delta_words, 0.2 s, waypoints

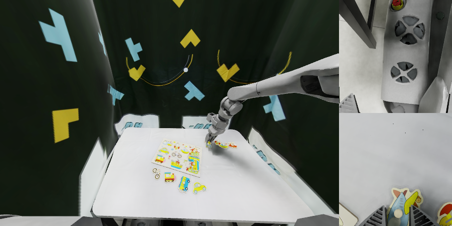R 293 560 553, -8 98 20, 94 0 35, 29. L -192 749 0, 1 97 24, 99 -4 12, 119. Base. Camera 598, 0 51 86, 100 -1 0

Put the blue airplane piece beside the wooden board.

R down 5 tipaway 0 open 1 L right 0 open 1 B500500500
